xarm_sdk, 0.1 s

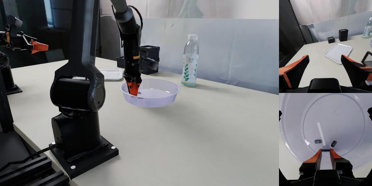R 316 -141 21, 2 1 -100, -53 -85 -1, 28. L 170 294 177, 98 3 -21, -1 -98 -18, 100. Camera -194 -637 289, 69 63 -36, 67 -74 0
right.set_servo_cartesian([316.2, -141.0, 21.0, -179.2, -0.7, -32.0])
right.set_gripper_position(242)
left.set_servo_cartesian([170.1, 293.8, 176.6, -140.1, -74.2, -39.2])
left.set_gripper_position(849)

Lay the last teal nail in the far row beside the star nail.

right.set_servo_cartesian([310.8, -133.5, 60.5, -177.7, -2.1, -13.8])
right.set_gripper_position(217)
left.set_servo_cartesian([170.1, 293.6, 176.6, -140.2, -74.2, -39.1])
left.set_gripper_position(850)
